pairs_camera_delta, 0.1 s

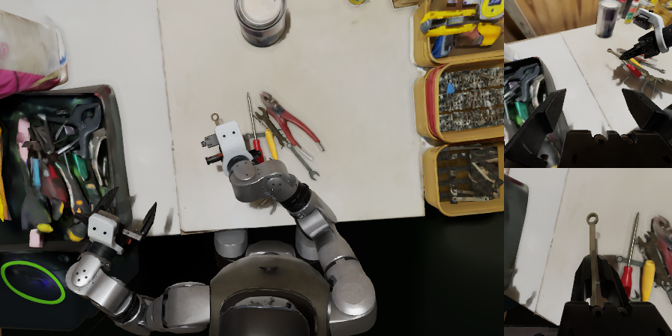R -62 -59 795, -31 -51 80, 93 -35 14, 8. L -241 63 719, 34 -80 50, 93 37 -5, 82. Camera 874, -6 9 -99

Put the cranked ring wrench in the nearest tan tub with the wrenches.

R: position x=+2 y=-2 z=-1 rotation rx=+0.0 ry=-0.2 rz=+0.1 grip=-8 | L: position x=+0 y=+0 z=+0
